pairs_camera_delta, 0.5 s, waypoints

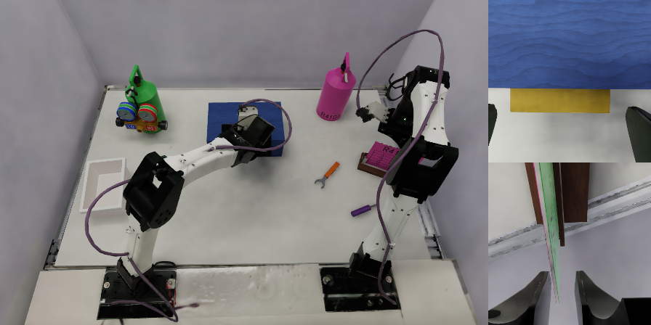R 483 -62 952, 4 53 85, 41 -78 47, 18. L 7 -52 1020, -2 -28 96, 100 -2 2, 92. Camera 939, 0 -52 -85

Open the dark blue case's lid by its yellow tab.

R: position x=-1 y=-1 z=-9 rotation rx=-1.7 ry=-0.4 rz=+0.2 grip=+1 | L: position x=+0 y=-3 z=+15 rotation rx=-0.5 ry=+0.4 rz=+0.5 grip=+1
